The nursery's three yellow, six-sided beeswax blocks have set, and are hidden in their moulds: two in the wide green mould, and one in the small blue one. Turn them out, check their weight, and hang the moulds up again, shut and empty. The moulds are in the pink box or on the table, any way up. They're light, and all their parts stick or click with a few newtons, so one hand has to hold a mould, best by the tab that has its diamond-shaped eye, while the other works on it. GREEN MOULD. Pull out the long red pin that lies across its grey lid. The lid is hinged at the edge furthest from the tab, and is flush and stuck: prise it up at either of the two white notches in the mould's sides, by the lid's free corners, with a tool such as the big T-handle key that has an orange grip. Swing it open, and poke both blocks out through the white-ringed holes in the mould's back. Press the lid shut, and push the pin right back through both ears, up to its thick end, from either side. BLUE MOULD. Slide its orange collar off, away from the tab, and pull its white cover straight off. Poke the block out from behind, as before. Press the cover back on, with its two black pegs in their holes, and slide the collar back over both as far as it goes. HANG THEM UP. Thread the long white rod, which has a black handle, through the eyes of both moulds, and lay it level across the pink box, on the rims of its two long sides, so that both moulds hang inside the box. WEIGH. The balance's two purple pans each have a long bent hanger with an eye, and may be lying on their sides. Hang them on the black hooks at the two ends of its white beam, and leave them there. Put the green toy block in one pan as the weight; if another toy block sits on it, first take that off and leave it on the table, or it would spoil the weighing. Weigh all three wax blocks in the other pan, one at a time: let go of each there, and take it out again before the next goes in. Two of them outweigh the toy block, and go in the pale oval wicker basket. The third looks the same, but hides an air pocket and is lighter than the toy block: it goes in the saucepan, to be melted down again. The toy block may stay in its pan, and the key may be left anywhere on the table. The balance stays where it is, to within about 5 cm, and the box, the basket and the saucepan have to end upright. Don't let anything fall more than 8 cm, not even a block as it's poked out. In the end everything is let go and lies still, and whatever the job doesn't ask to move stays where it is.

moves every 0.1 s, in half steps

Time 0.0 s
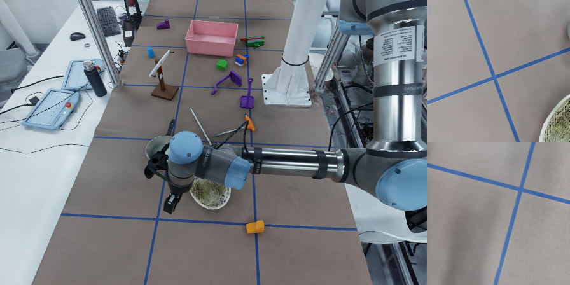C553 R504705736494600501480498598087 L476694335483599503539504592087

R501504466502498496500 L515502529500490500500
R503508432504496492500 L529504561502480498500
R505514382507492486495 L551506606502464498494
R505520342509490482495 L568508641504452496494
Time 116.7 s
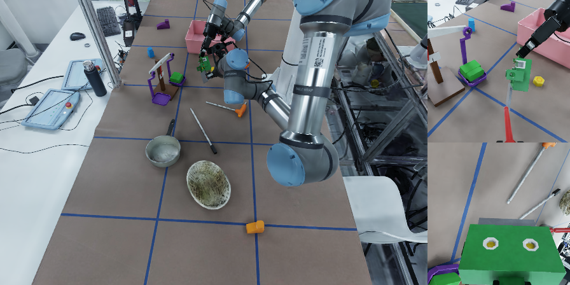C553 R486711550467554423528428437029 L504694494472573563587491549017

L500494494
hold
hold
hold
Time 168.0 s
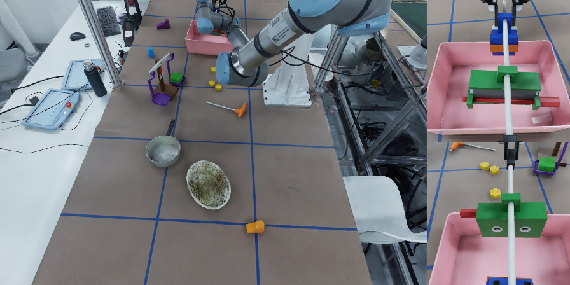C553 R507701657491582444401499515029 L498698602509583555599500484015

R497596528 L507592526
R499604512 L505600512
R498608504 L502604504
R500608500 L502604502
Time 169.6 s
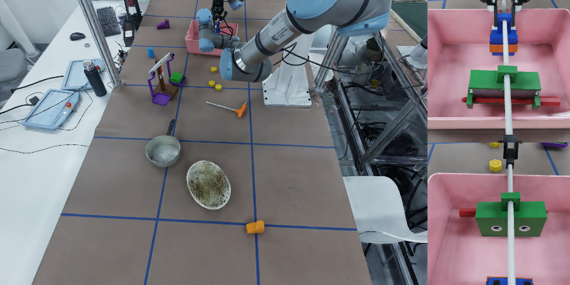C553 R507727659491583444401499514029 L498724604508583555599500486015

hold
hold
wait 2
R500500500500500500515 L498500500500500500520
R500500500500500500515 L498500500500500500519
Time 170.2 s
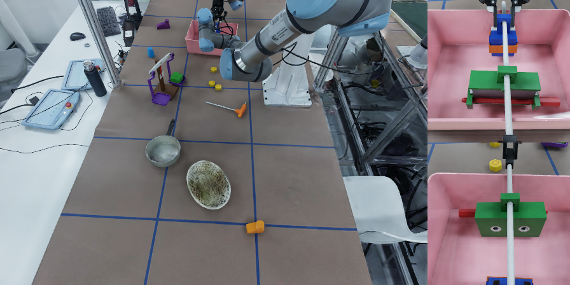C553 R507727659491583444401499514029 L499724604509583555599499486015

R500500500500500500515 L498500500500500500520
R500500500500500500515 L498500498500500500519
R500500500500500500510 L498500498500500502511
hold
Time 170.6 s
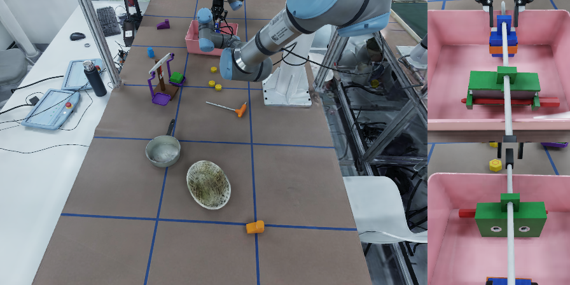C553 R507727659491583444401499514043 L499724604509583555599499485034

hold
hold
L500506496
L502506496
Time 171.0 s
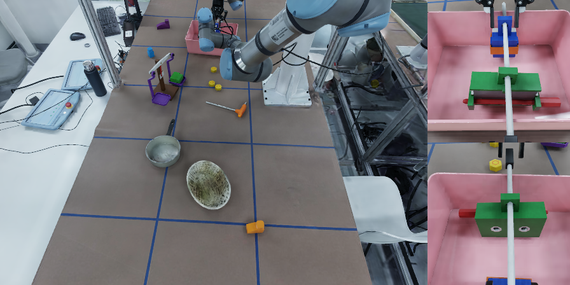C553 R507727659491583444401499514043 L498723604508583555599500485034

L502504498
hold
R503480512 L499476484
R505460526 L497452468
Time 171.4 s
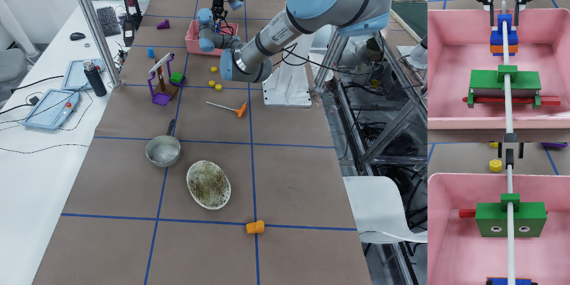C553 R507727660491583444401499514043 L499723604508583555599500485034

R508436540 L499456438504498498500
R508420548 L498466410510494498500
R508402544 L505508378518488497506
R506390536 L512548355526484497506
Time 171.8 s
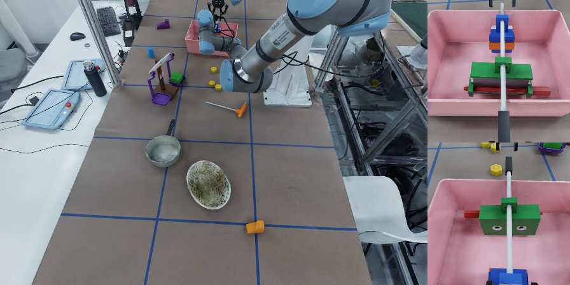C553 R508719664491583444401499514043 L499720596508582557599500487034

R505388526 L517578341532482499510
R503388520 L521596331534480499510
R503416512 L525596343532482499507
R502444508 L524590357530484497506
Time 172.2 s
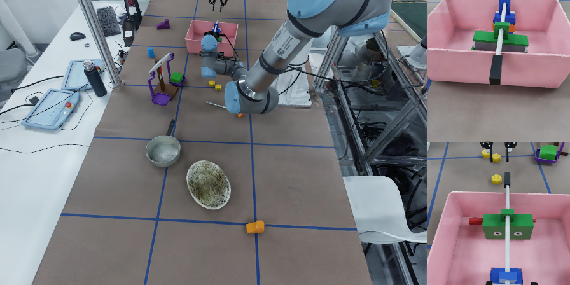C553 R508705667491583444401499514043 L501731575503573568600501495044

R502468504 L518564397522488497500
R500484502 L511540433514492497500
R500492502 L506524462508496500500
L503510482
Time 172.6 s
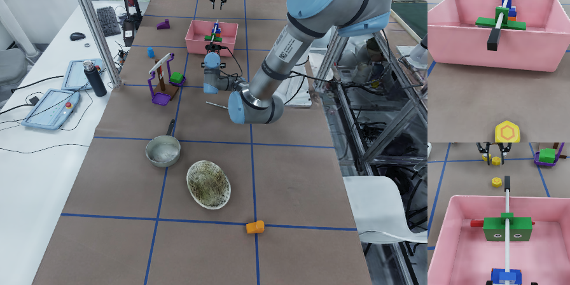C553 R508702668491583444401499514043 L503737565501568574600500499046

L502504492
hold
hold
hold
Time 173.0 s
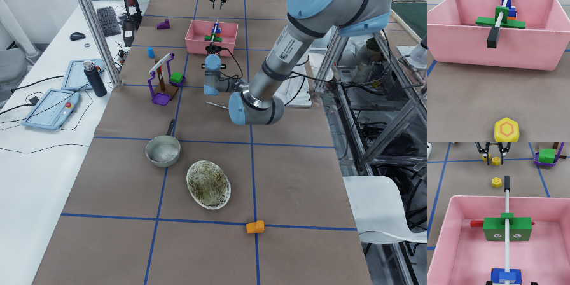C553 R508702668491583444401499514043 L503738564500567574600500499046

hold
hold
L499512518
L499526534
L498540552
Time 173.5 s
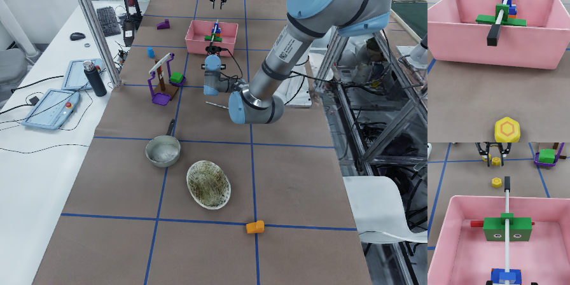C553 R508702668491583444401499514043 L503740565500567574600500499046

L501550564500502500500
L501548562
L500544556
L500536548
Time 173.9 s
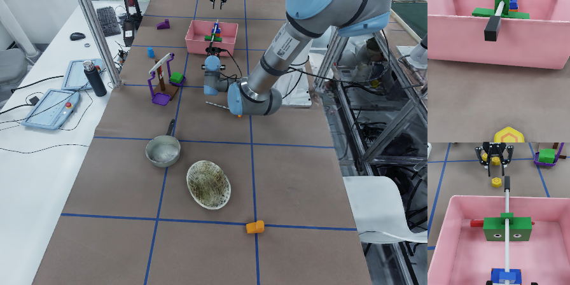C553 R508702668491583444401499514043 L503746572501567574600500499046

L502528540
L501518530
L501510520
L501504512500500500460
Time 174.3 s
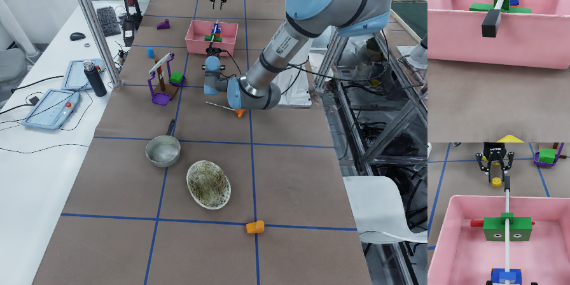C553 R508702668491583444401499514043 L503749575501567574600500499046

L500500508500500500460
L500498506500500500460
L500498504
L500498502500500500465
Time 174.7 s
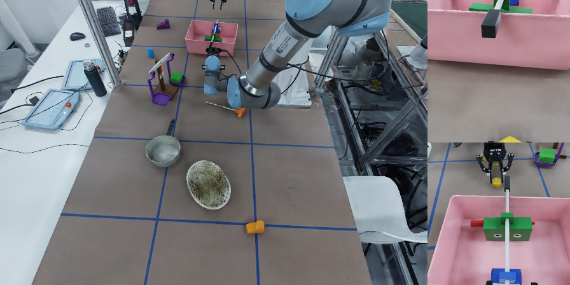C553 R508702668491583444401499514043 L503749576501567574600500499035

L500498502500500500465
L500500500500500500465
hold
L498474496
L494450492
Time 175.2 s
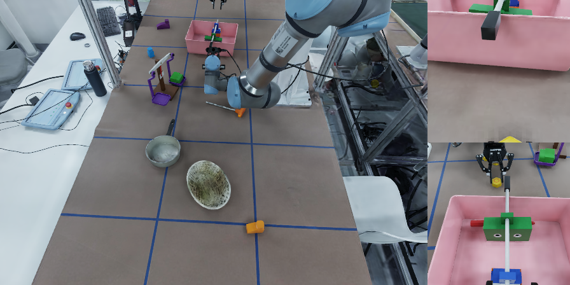C553 R508702668491583444401499514043 L503749576501567574600500499035

L466442457500494500490
L436446421500486500490
L405452384500480500490
L386458359500474500490
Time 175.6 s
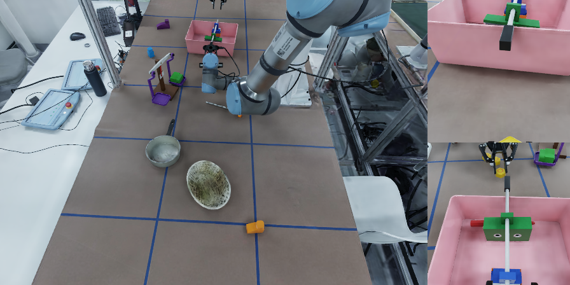C553 R508702668491583444401499514043 L499742571499567574600500502035

L371460341500472500490
L365462332500470500490
L360462328500470500490
L360462326500470500490
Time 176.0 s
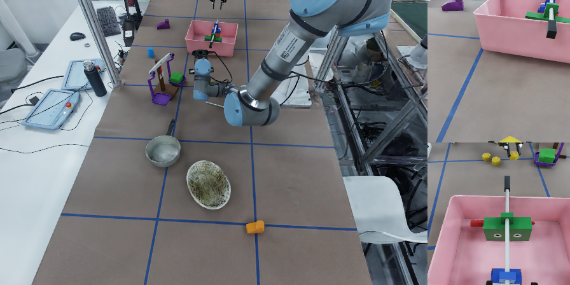C553 R508702668491583444401499514043 L482737551489567573599500515035

L360462326500470500490
L360462326500468500490
L360462326500468500490
L360462326500468500490
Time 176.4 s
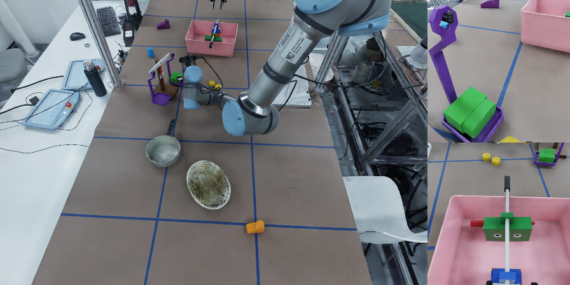C553 R508702668491583444401499514043 L465732530480567571596500527035

L362462326500468500490
L362462326500470500490
L362460326500470500490
L362462326500470500490
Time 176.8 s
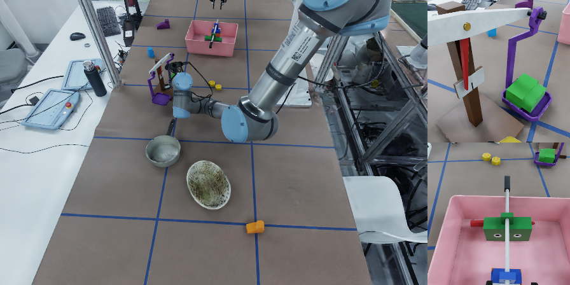C553 R508702668491583444401499514043 L449728510471567568592500539035

L376486365500474500490
L392510407500480500490
L418536456500486500490
L438550495500492500490
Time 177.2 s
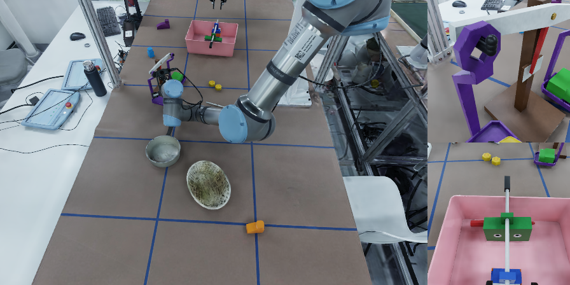C553 R508702668491583444401499514043 L436728498465568565588500547035

L458554508
L472554511
L486542509
L494528506
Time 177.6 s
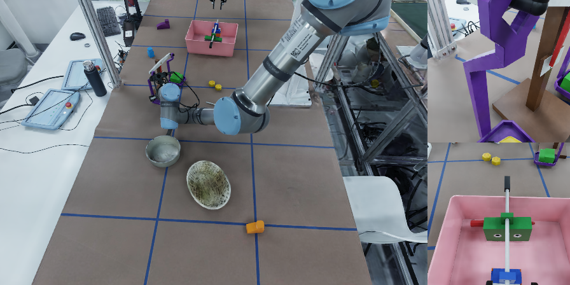C553 R508702668491583444401499514043 L431734499464568564587500549035

L498516502502500500514
L500508500502500500511
L500504500500500500511
L500502500500500500511
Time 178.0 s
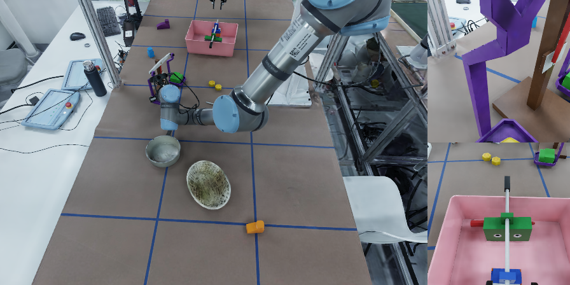C553 R508702668491583444401499514043 L431736499464567565587500549043

L500500500500500500507
hold
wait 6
L508488490
L513478477
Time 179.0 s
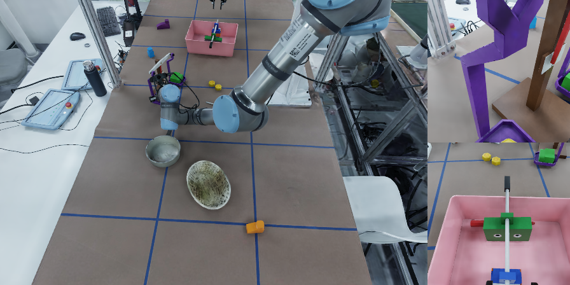C553 R508702668491583444401499514043 L431735500464567565587500549046

L518470465
L520462455
L520456451
L522456451
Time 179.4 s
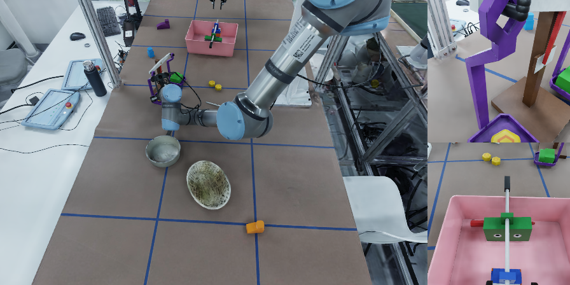C553 R508702668491583444401499514043 L434731495464567565587499548046

L516466461
L511476472
L503486482
L499494488
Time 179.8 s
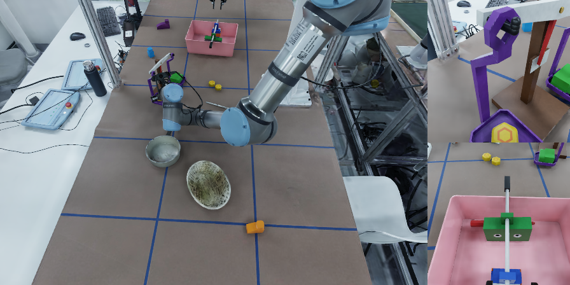C553 R508702668491583444401499514043 L436728492464567565587499548046

L498496492
L498498492
L498500494
L498500496
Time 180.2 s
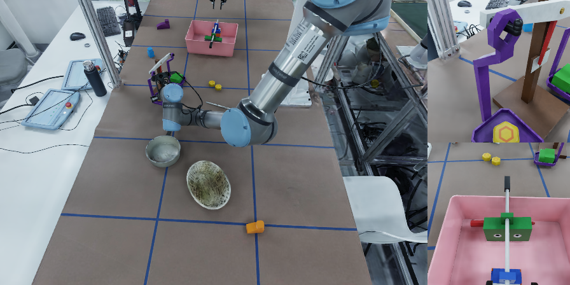C553 R508702668491583444401499514043 L436727491464567565587500549046

hold
hold
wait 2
L491518516
L481534533
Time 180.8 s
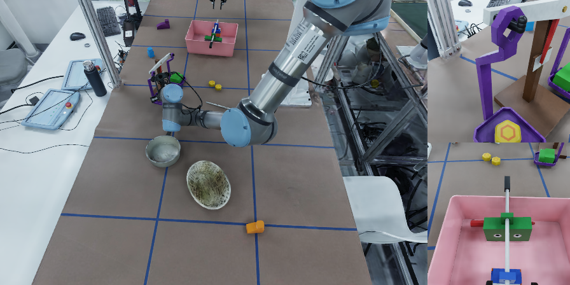C553 R508702668491583444401499514043 L435728491464567564587500549046

L476542545
L476548553
L480544549
L482538545
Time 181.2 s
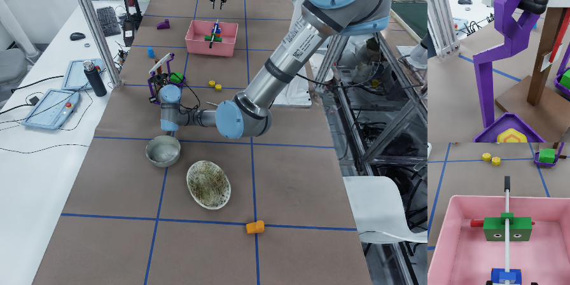C553 R508702668491583444401499514043 L432733496464567564587500549046

L489528532
L495518524
L499510516500502502460
L501506512500502502460
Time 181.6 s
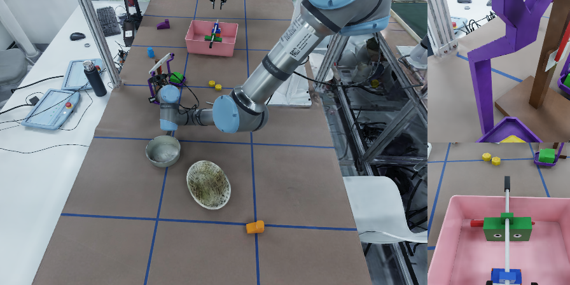C553 R508702668491583444401499514043 L431736498464567564587500549046

L502502510500502502460
L504500508
L504500506502500500465
L504500504502500500465
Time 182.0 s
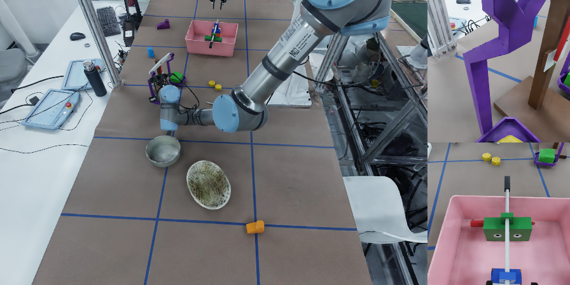C553 R508702668491583444401499514043 L431736499464567565587500549035

L502498504502500500465
hold
hold
hold
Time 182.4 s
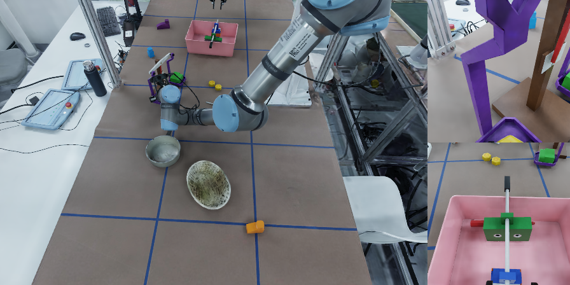C553 R508702668491583444401499514043 L431736500464567565587500548035

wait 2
L500480494
L502458492
L513436473
L520422451
L527426425496500498490
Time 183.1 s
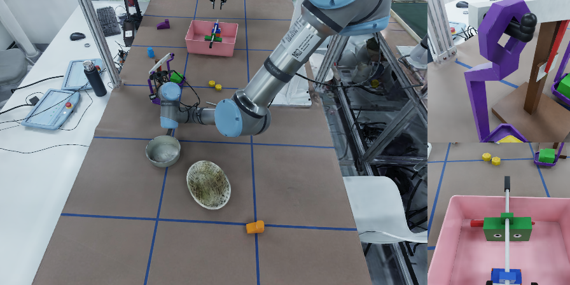C553 R508702668491583444401499514043 L432731499464567565588500548035

L532434405
L530460371490500496490
L529482343486502495490
L528502319484502493490
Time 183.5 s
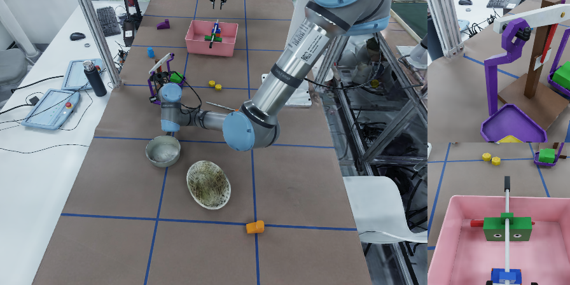C553 R508702668491583444401499514043 L436724487465569564588500548035

L527514303482502491490
L529520295479502489490
L529522291479502489490
L529524289479502489490
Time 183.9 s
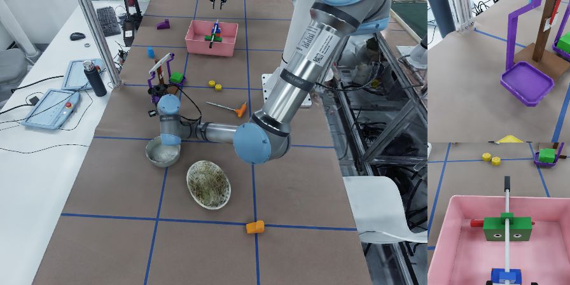C553 R508702668491583444401499514043 L440726460469576558588500547035

L529524287479502489490
L529524287479502489490
L529524287479502489490
L524544321484502491490
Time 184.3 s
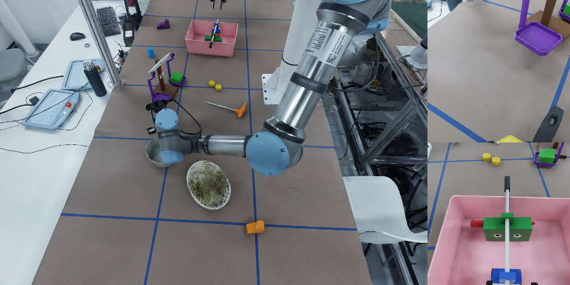C553 R508702668491583444401499514043 L443729435473582551589500546035

L520564353486502493490
L514586399490500494490
L509598438494500496490
L504588464
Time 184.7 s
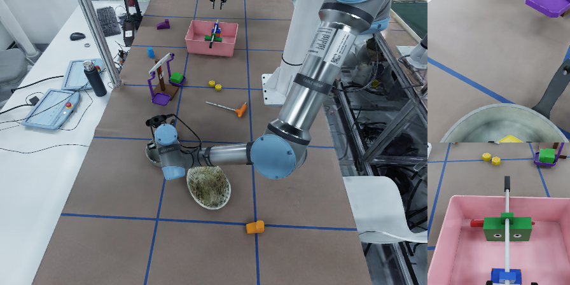C553 R508702668491583444401499514043 L445738421476585547589500546035

L503576486
L502552494
L502532498
L500518500500500500514
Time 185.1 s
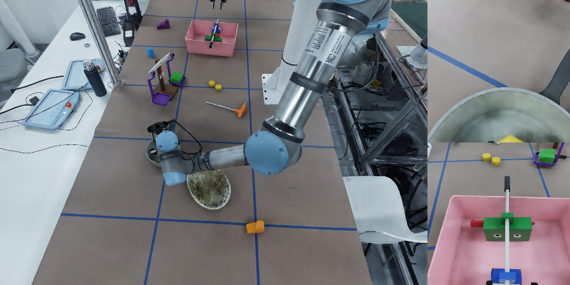C553 R508702668491583444401499514043 L445745420476585547589500546035

L500508500500500500511
L500504500500500500511
L500502500500500500511
L500502500500500500508
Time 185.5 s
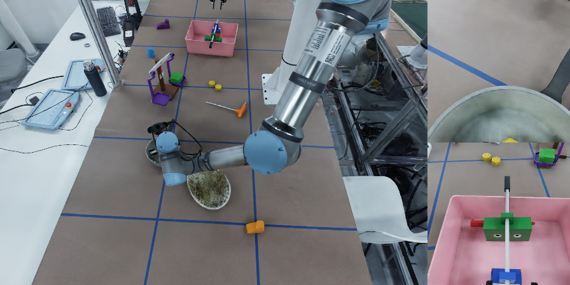C553 R508702668491583444401499514043 L445746420476585547589500546046

hold
hold
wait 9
L502468496
L504438494
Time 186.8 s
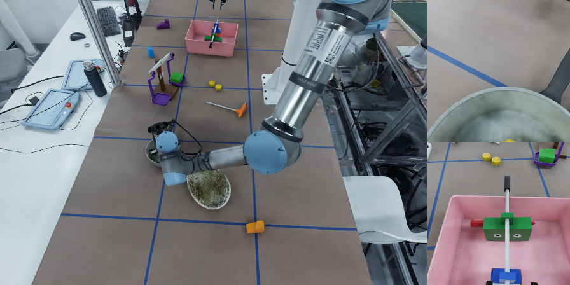C553 R508702668491583444401499514043 L445746420476585547589500546046

L512406495
L518384501500500502500
L544404542504498504500
L566432583506498506500
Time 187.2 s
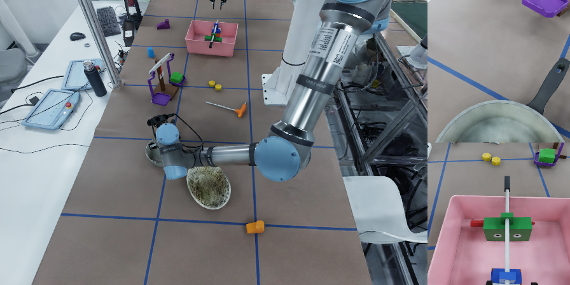C553 R508702668491583444401499514043 L447734422475584548589500546046

L587464622508496506500
L605488650510496506500
L613502665510494506500
L618508673512494505500
